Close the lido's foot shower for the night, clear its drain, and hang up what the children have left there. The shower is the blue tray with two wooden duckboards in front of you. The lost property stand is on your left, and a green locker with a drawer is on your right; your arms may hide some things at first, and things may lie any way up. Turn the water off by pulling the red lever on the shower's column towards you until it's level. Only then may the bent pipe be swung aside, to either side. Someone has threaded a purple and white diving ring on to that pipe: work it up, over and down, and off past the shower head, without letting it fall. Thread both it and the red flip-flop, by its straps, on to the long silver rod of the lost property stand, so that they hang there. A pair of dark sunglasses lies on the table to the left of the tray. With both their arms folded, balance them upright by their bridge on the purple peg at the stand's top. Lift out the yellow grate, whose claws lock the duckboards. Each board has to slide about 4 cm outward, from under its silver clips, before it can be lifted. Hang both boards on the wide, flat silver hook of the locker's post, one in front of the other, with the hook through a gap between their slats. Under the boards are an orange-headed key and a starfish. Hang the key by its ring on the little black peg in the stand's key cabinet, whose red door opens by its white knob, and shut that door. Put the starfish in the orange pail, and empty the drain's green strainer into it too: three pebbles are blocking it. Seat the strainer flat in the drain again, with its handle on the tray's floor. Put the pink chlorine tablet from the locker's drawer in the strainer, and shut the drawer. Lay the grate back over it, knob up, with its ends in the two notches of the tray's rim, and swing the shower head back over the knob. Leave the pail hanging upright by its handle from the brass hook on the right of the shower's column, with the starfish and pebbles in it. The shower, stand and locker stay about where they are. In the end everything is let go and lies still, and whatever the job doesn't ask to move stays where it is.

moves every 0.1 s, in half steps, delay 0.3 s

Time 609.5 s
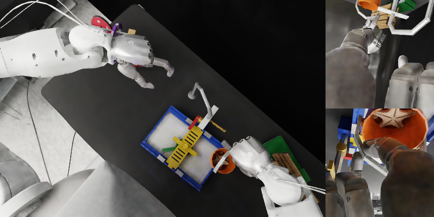C578 R556705260494598520541521411007e567610175 L496671311553573457582469548051e380623295

R515502519500502498497
R513500517e495496522
R513500515502502498497
R511500515
R509502511
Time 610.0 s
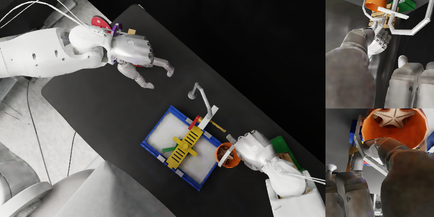C578 R560706265495598521540521411007e566612179 L496671311553573457582469548051e380623295

R507502510
R507500510
R507500510
R507500508500500498497
R505500508e495494514
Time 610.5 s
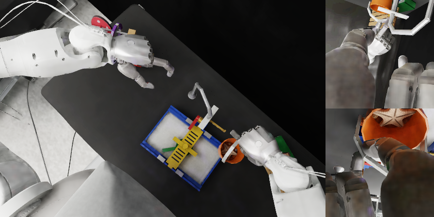C578 R563706268496598522540521411006e565613182 L496671311553573457582469548051e380623295

R505500508e495494514
R504500506
R504502504
R504500506502502500497
R504500506
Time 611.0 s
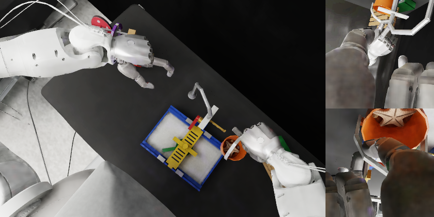C578 R565706270497598522540521411006e565613185 L496671311553573457582469548051e380623295

R504500506
R504500506
R504500506
R504500506e495496512
R504500506e495494512
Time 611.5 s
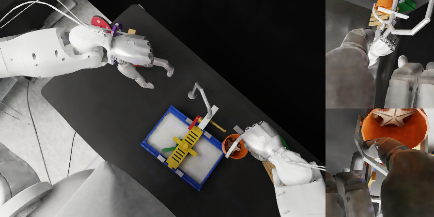C578 R566706272498597522539522410006e564614186 L496671311553573457582469548051e380623295

R504500504500500498497
R504500504
hold
hold
hold
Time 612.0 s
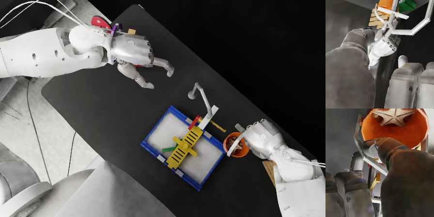C578 R568706273498597523539521410006e564614187 L496671311553573457582469548051e380623295

hold
R496500504509508509497
R492502507519516517497
R494502506519520521497
R494500506519518521497
R489500509517516517497
R487502511515514515497
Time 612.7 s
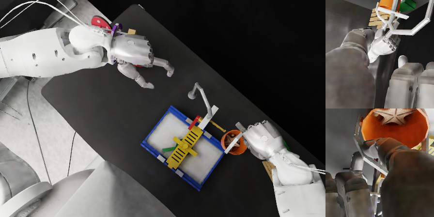C578 R566706275491594533527534410006e565617185 L496671311553573457582469548051e380623295

R483500513509508509497e505522486
R481500513e503516492
R485498513502502502498
R485500513
R485500511
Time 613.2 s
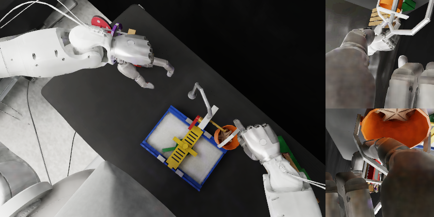C578 R562706278485588544514546413000e567622181 L496671311553573457582469548051e380623295

R485500509
R487500509
R492500507
R494500508e502512494
R492502507e503514492
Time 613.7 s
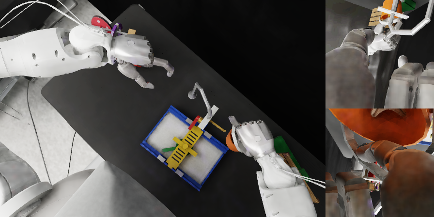C578 R558706281484588545513547413000e566623183 L496671311553573457582469548051e380623295

R494502506
R494502506
R494502506
R494502504
R496500504
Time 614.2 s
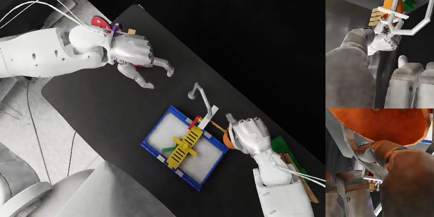C578 R556706283484588545513547413000e566624183 L496671311553573457582469548051e380623295

R498504502
R498506502
R498506502
R498506502
R498508500e502514494
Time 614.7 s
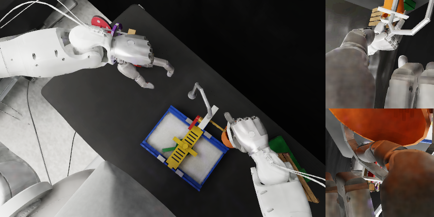C578 R555707283484588545513547413000e566625183 L496671311553573457582469548051e380623295

R500508500e503516492
R504510498
R502508498
R500506498
hold
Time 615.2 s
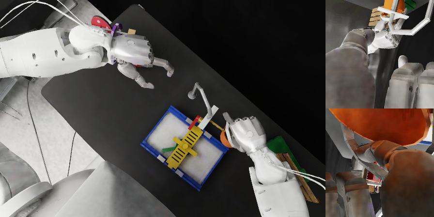C578 R555709284484588545513547413000e566627183 L496671311553573457582469548051e380623295

hold
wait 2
R502498498500510496500
R504494496501518492500
R506494494501520490500
R508494497501522490500
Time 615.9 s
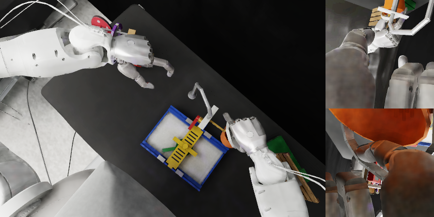C578 R555709284487588546511547413000e566627183 L496671311553573457582469548051e380623295

R506494496501522492500
R504494494499520492500
R506496494499520490500
R504498496499522490500
R502500496499522492500
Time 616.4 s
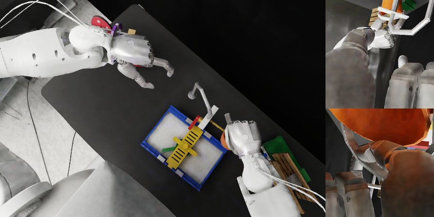C578 R556708282504589546498547412000e567623181 L496671311553573457582469548051e380623295

R500498496499520492500
R500500496497520490500
R500504498495520488500
R500502500496510494500e502512498
Re505514488
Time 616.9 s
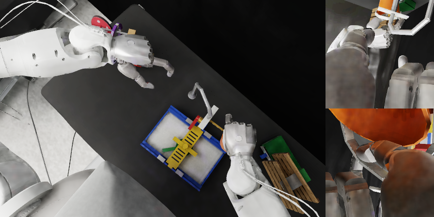C578 R557708281521588542484546413000e567621181 L496671311553573457582469548051e380623295

R504502496
hold
hold
hold
R502504500
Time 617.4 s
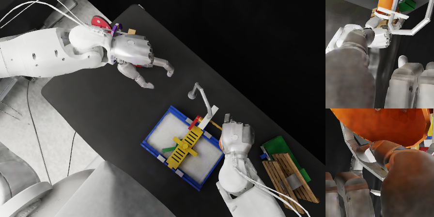C578 R557708281525588540481545413000e567623181 L496671311553573457582469548051e380623295

R502506502500502500500
R500506502
R500506502502502500500e503522488
R500508502e505528484
R502510498502502502500
R500506502506502506500
R498506502507502508500
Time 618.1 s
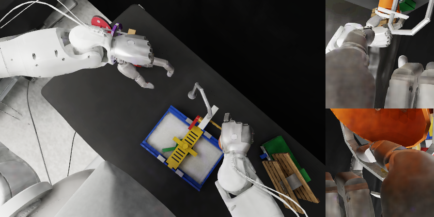C578 R557710282525588541480546413000e567625181 L496671311553573457582469548051e380623295

R498506500505502508500
R502504500e503522486
R502504498e503518488
R502504496
hold
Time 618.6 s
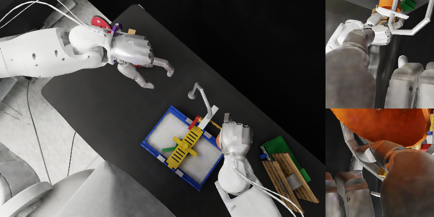C578 R556710283521587545477549416000e567629179 L496671311553573457582469548051e380623295

hold
hold
hold
R498502500504502506500
R496504502509504515500
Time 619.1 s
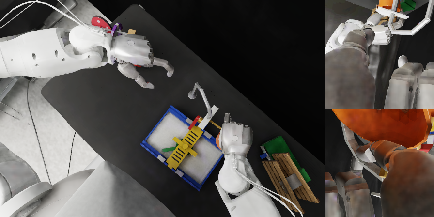C578 R556710282521587545477549416000e567631177 L496671311553573457582469548051e380623295

R496504502513504517500
R496504502513504517500e499534478
R494504504513502517500e499538478
R494502502513502517500
R494502502513502517500
R494502504515502517500
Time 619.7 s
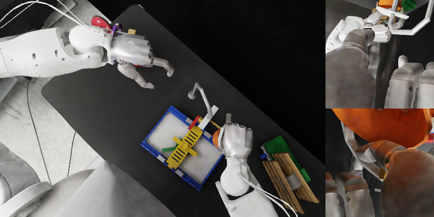C578 R555711283509583554466554423000e567637175 L496671311553573457582469548051e380623295

R494502504513502517500
R494500504513500515500e495532486
R492500503513500515500e493536484
R492502503513500517500
R496500504509500511500
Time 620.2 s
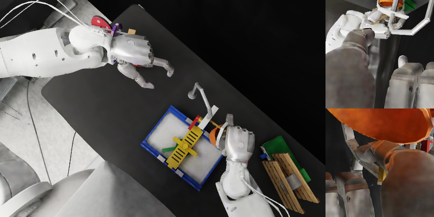C578 R554711284498576565456557431000e566643172 L496671311553573457582469548051e380623295

R496500502509500509500
R494498504511500513500
R492498503513500517500e489536487
R494498506515500517500e485542485
R496500502515502515500
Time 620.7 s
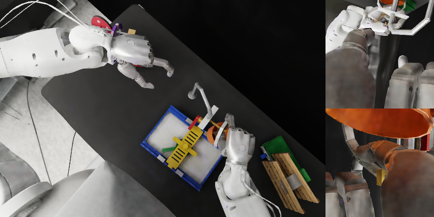C578 R553711285490568572448558437000e565649170 L496671311553573457582469548051e380623295

R494496504515502515500
R494498504509500509500
R496498502e494512494
Re497510492
hold
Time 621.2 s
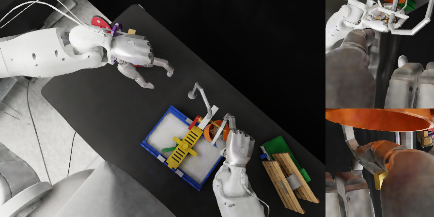C578 R552711286482557580440558445000e562656169 L496671311553573457582469548051e380623295

hold
hold
R500498500506500506500
R500496500509502513500
R500498500511502515500
R500498502511502515500e479540485
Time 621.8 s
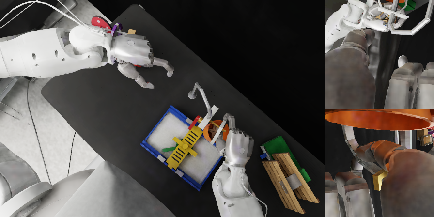C578 R552710286481555581439558446000e561659168 L496671311553573457582469548051e380623295

R498498502511502515500e473544480
R496504498511502515500
R498500498505502508500
hold
hold
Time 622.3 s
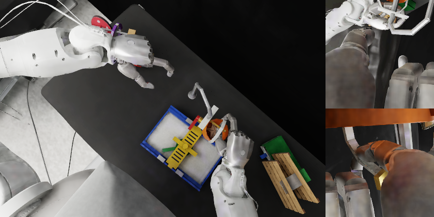C578 R551710286475543587430554453000e557665166 L496671311553573457582469548051e380623295

hold
hold
R502500498500500500514
R504502496500500500513
R504504494500500500522
R504504494500500500514e485520483
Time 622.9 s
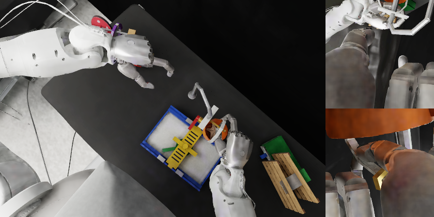C578 R551710286475543587430554454003e556667165 L496671311553573457582469548051e380623295

R502500498500500500506e485520485
R498506496
R510498493
R519496487
R521496485
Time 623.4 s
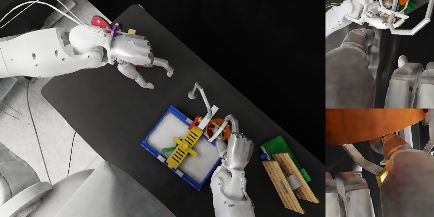C578 R552710285475543587430554453023e554669162 L496671311553573457582469548051e380623295

R519496485e491510479
R515498489e487514479
R511502489
R513498489
R513498489
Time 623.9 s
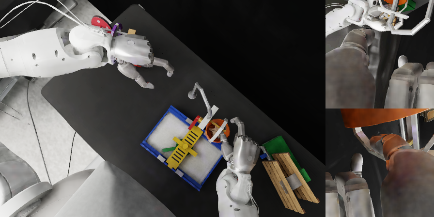C578 R557709282475543587429554454023e554669159 L496671311553573457582469548051e380623295

R513498491
R510498493e491510487
R510498493e487514487
R504502492
R504500494
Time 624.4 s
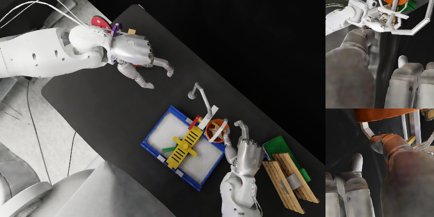C578 R561708279476543587430554454023e554669157 L496671311553573457582469548051e380623295

R506498494
R508498495
R506498494
R506498496e490510493
R506500496e488512493
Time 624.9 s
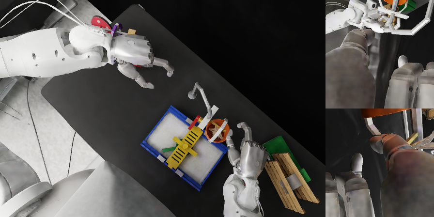C578 R562708278475543587430554453023e553670154 L496671311553573457582469548051e380623295

R502502494
R504498494
R506500494
R506500496
R506498496
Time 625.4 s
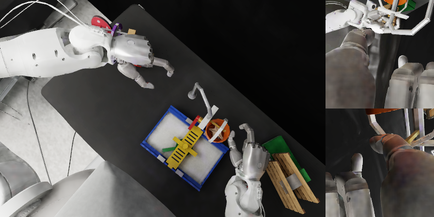C578 R564708277475543587430554453023e552671153 L496671311553573457582469548051e380623295

R506498494
R506500496e490510493
Re490510495
hold
hold
